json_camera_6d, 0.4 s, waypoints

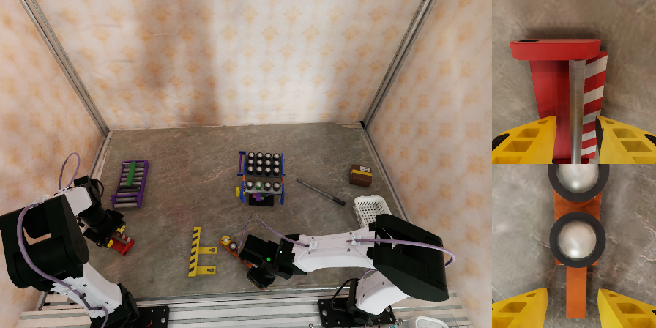R 42 323 792, -23 47 85, 62 -61 50, 39. L -425 233 847, -2 62 79, 43 -71 56, 32. Camera 833, 2 -62 -78
{"right": {"position": [0.042, 0.323, 0.792], "rotation": [-0.752, -0.640, 0.155, 0.619, -0.606, 0.500], "gripper": 0.039}, "left": {"position": [-0.425, 0.233, 0.847], "rotation": [-0.901, -0.351, 0.254, 0.433, -0.706, 0.561], "gripper": 0.032}}

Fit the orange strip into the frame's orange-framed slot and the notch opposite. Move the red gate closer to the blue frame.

{"right": {"position": [0.043, 0.321, 0.792], "rotation": [-0.752, -0.640, 0.160, 0.622, -0.608, 0.493], "gripper": 0.000}, "left": {"position": [-0.425, 0.233, 0.847], "rotation": [-0.901, -0.352, 0.253, 0.433, -0.706, 0.560], "gripper": 0.000}}
